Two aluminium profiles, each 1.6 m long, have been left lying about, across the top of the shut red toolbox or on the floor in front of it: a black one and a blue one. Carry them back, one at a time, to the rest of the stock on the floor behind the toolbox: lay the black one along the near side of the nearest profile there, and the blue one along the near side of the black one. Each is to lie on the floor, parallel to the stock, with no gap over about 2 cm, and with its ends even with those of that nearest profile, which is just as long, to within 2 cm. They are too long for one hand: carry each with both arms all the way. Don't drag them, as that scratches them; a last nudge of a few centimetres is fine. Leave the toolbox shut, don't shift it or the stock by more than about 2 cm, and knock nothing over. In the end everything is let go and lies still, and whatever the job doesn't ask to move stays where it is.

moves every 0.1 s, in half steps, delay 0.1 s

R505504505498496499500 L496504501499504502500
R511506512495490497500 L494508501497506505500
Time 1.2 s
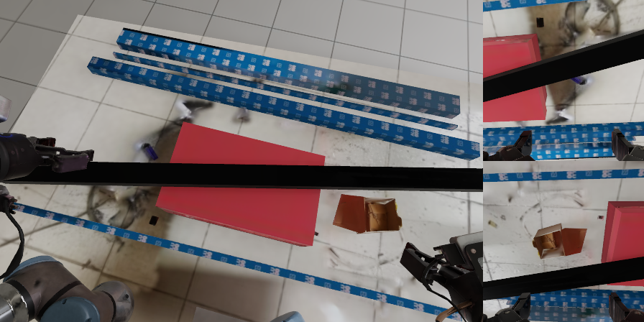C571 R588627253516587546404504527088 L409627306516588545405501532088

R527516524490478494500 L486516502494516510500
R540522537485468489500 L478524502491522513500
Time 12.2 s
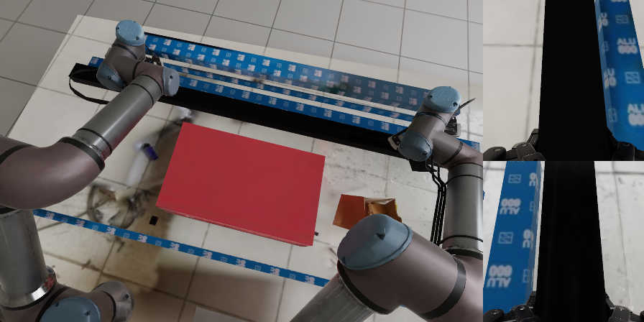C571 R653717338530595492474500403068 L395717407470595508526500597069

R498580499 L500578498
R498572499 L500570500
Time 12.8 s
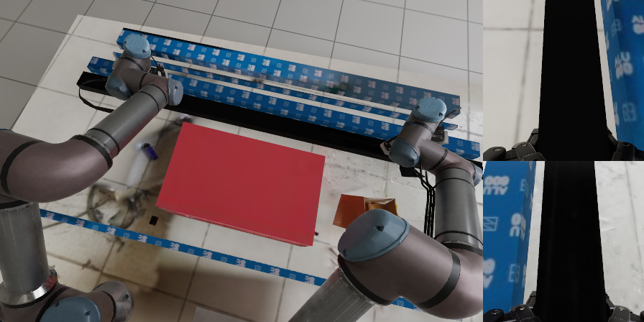C571 R653729338530595492474500403068 L395728407470595508526500597069

R500516500 L500514500
R500510498 L500508500
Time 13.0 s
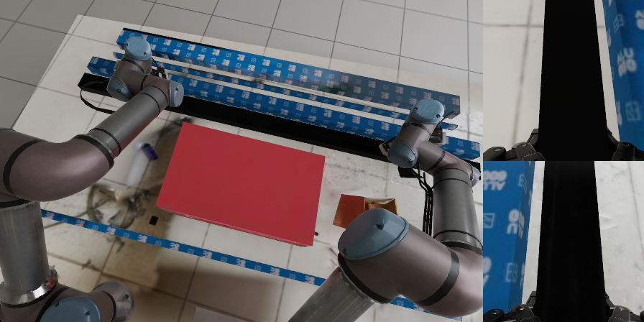C571 R653730338530595492474500403068 L395730407470595508526500597069

R498506499
hold
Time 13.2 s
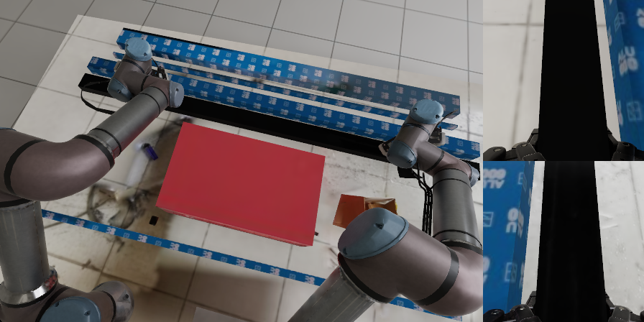C571 R653731338530595492474500403068 L395731407470595508526500597069

hold
hold
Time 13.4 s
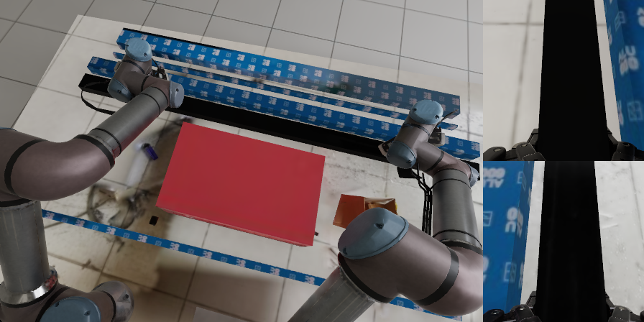C571 R653731338530595492474500403068 L395731407470595508526500597069

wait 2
R500500500500500500514 L500496500502500500514
R500498500500500500509 L500496500502500500509
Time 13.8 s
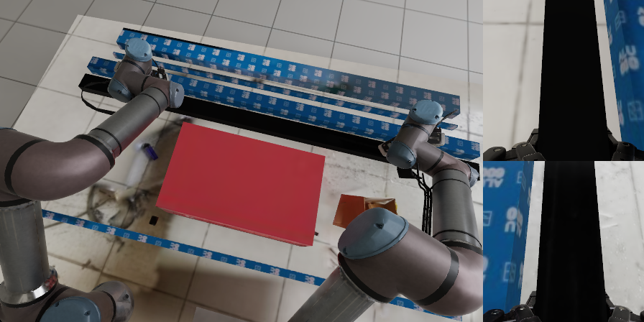C571 R653731338530595492474500403068 L395731406470595508526500597069

R500496500504500499509 L500492500506500499509
R500492500508500498509 L500488502508500498509
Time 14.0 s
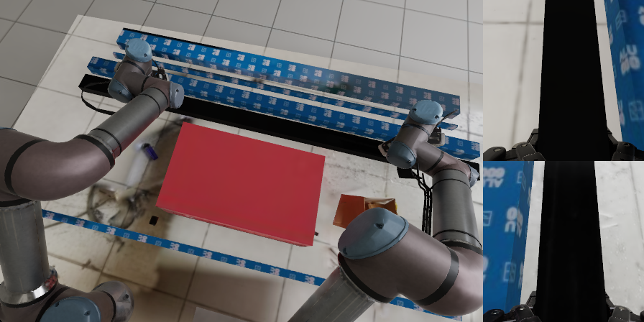C571 R653731338530595492474500403068 L395731406470595508526500597069

R500482500517500496509 L500478500519500495508
R500468500527500493500 L498466500527500493500
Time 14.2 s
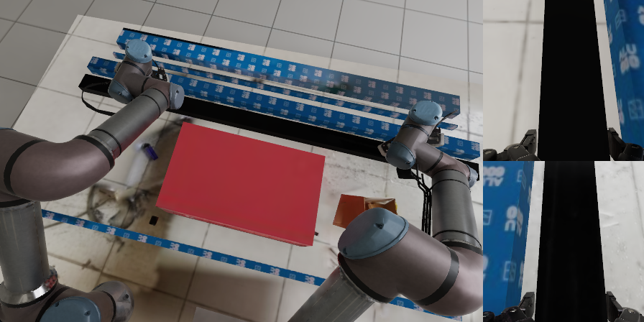C571 R652731338530595494474502403077 L395731406470595510526498597077

R502460500535500491500 L499460502535500491500
R502458501537500491500 L497456505539500490500
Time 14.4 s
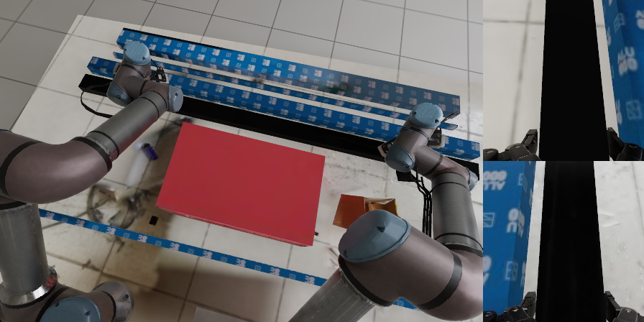C571 R652730338531595498474506404077 L395730406472595514526494596077

R503460505537500491500 L498460509537500491500
R504466509534500489500 L500464515535500491500
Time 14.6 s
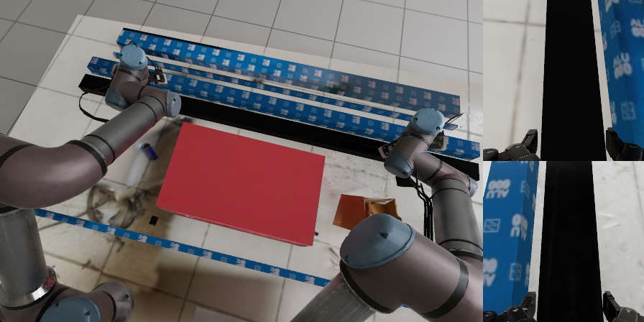C571 R652727339533594507475516405077 L395727407474594523526484595077

R506474515527500491500 L503472520527500493500
R507482519519500493500 L504478524519500495500
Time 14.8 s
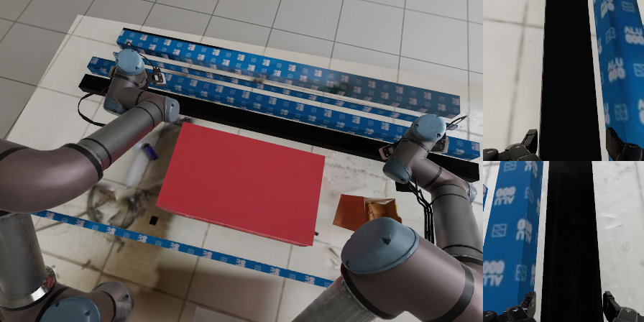C571 R653726339535593514475523406077 L396726408476592529525477594077

R508486523512500497500 L505484528512500497500
R509490527508500498500 L505488530508500498500
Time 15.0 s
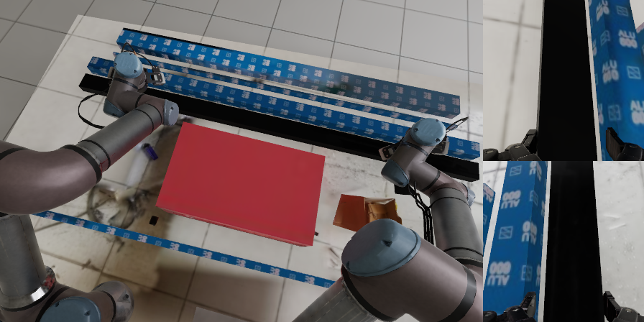C571 R653725340536592516475526407077 L396725409477592532525474593078

R510494524 L505492528
R507498521 L505496526
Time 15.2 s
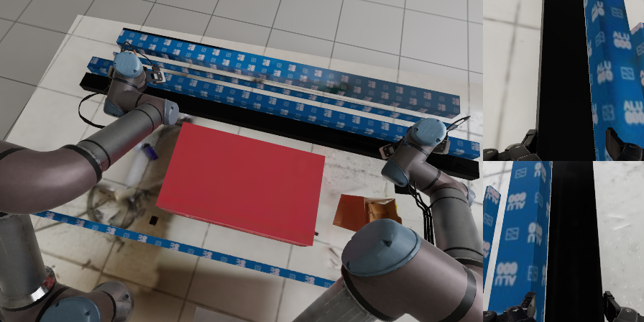C571 R653724342537591518476528407077 L396724410477591534525472593078

R506500515 L501496518
R502500510 L499496513
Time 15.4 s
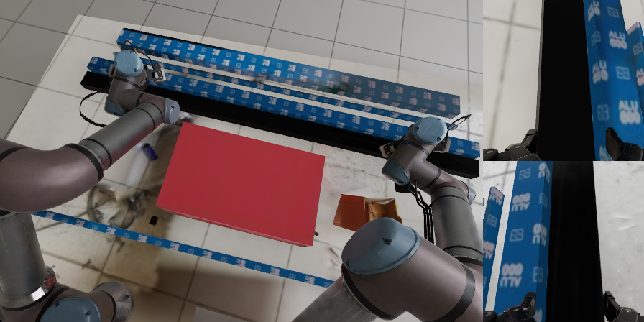C571 R654724343537591519476529408077 L397724412477591534525471592078

R501502504 L498496507
L497498505
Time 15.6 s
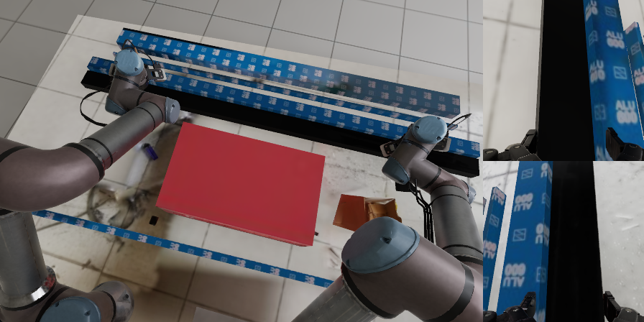C571 R654724344537591519476529408077 L397724412477591535525471592078

L497498503
L496498501
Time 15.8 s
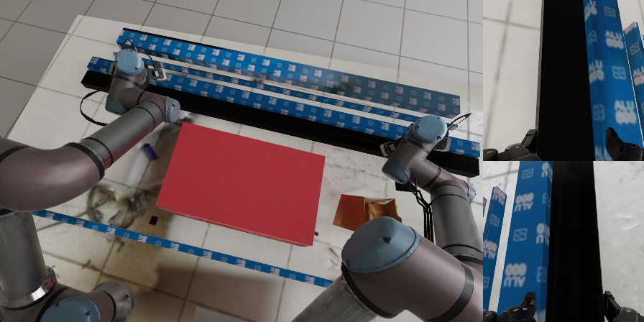C571 R654724344537591519476529408077 L397724413477591535525471592078

hold
hold
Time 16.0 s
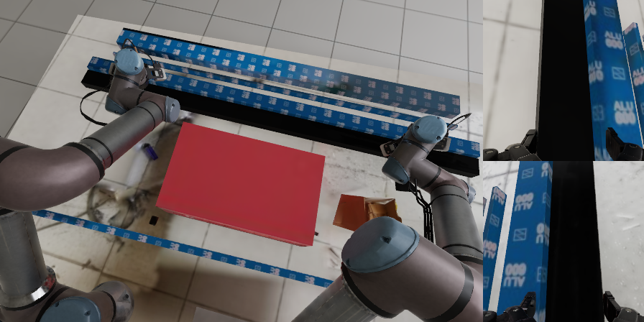C571 R654724344537591519476529408077 L397724413477591535525471592078

R498490492 L494490491
R494478485 L489480482
R487448464 L479456458
R482420447 L470432438
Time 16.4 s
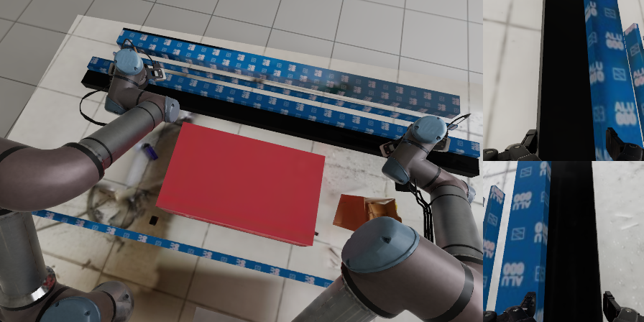C571 R654724343537591519476529407077 L396723412477591535525471592078

R472390416496500501500 L453410405496498499500
R462370392495500503500 L442392379494498500500
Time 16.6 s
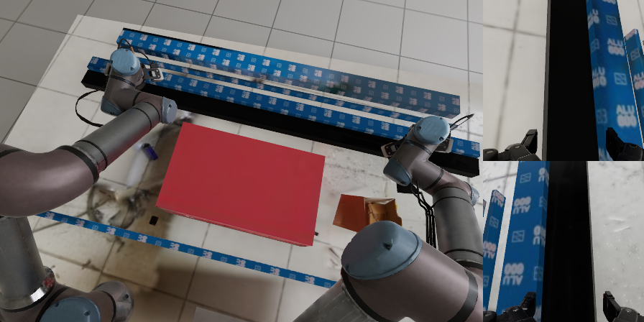C571 R653720341537591519475529407077 L395720409477591534525471592078

R452360368491498504500 L429388353489498499500
R445356349489498507500 L421388335487498499500
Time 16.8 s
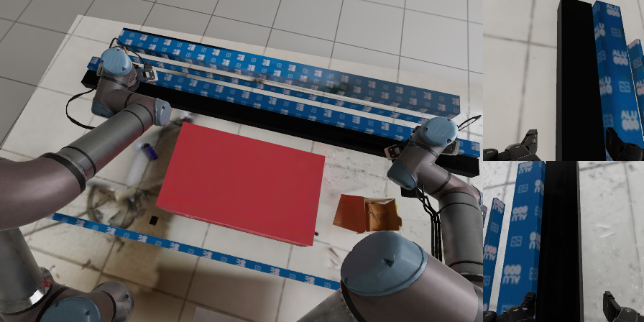C571 R651713335536592518475528407077 L392714403477591533525472593078

R438366332485498508500 L415398320484500500500
R434376321484498510500 L410408310481500499500
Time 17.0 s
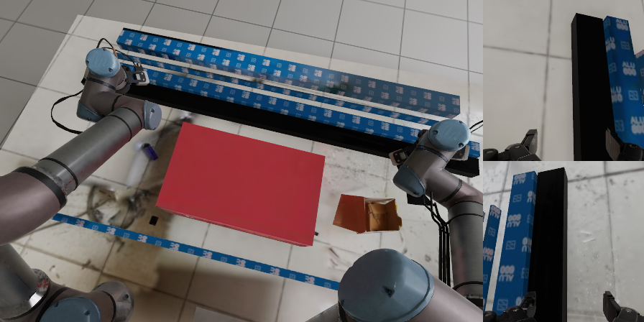C571 R647702324534593515475524406077 L386705391477593530524475594078

R431394311482498511500 L406424303479500499500
R427408304482496511500 L405436299477498500500
